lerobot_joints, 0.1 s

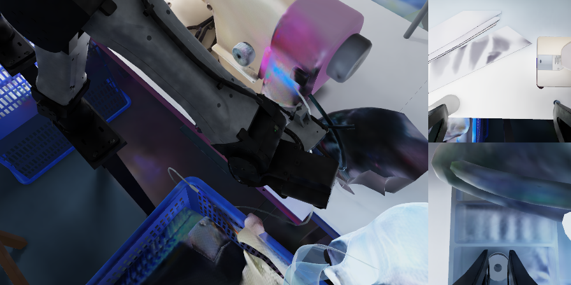R joints -69 119 74 -33 -30 -66, 220 -514 1, 53 1 -85, 0 -100 -1, 19. L joints 14 77 97 -83 5 10, 274 211 297, 45 1 -89, 4 -100 0, 98. Camera -27 -598 559, 30 33 -89, 71 -70 -2
{"right_j1.pos": -69.5, "right_j2.pos": 119.1, "right_j3.pos": 74.0, "right_j4.pos": -33.4, "right_j5.pos": -29.7, "right_j6.pos": -66.3, "right_grip.pos": 20, "left_j1.pos": 13.9, "left_j2.pos": 76.9, "left_j3.pos": 96.8, "left_j4.pos": -83.5, "left_j5.pos": 5.5, "left_j6.pos": 10.4, "left_grip.pos": 100}

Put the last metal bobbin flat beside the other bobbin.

{"right_j1.pos": -69.8, "right_j2.pos": 116.1, "right_j3.pos": 75.8, "right_j4.pos": -38.7, "right_j5.pos": -29.2, "right_j6.pos": -66.8, "right_grip.pos": 15, "left_j1.pos": 13.9, "left_j2.pos": 76.9, "left_j3.pos": 96.8, "left_j4.pos": -83.5, "left_j5.pos": 5.5, "left_j6.pos": 10.4, "left_grip.pos": 100}
